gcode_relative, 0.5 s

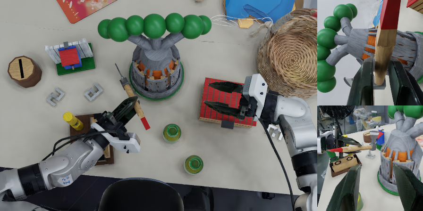R 304 -110 198, 21 97 -14, 96 -23 -17, 36. L 291 52 139, 79 -60 -11, -32 -24 -92, 14. Camera 96 -14 917, 24 2 -97, 7 -100 0

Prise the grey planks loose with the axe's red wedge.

T1 G91 G1 X-13.2 Y101.4 Z8.5 A12.0 B32.5 C19.2 S37.6
T2 G91 G1 X-20.9 Y5.7 Z37.3 A22.3 B-31.8 C-17.1 S0.3
